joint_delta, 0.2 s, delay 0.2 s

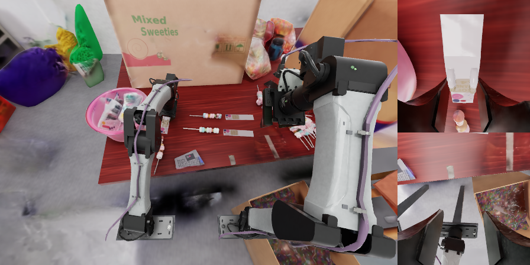R joints -12 86 110 -88 -6 -10, 275 -237 308, 45 1 -89, -1 -100 -2, 55. L joints -8 142 125 -60 -15 -3, 497 163 32, 24 23 -94, -3 -97 -24, 37. Camera 0 0 700, 52 -2 -85, -1 -100 1

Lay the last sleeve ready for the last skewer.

R500500500500500500499 L508506500509488495497
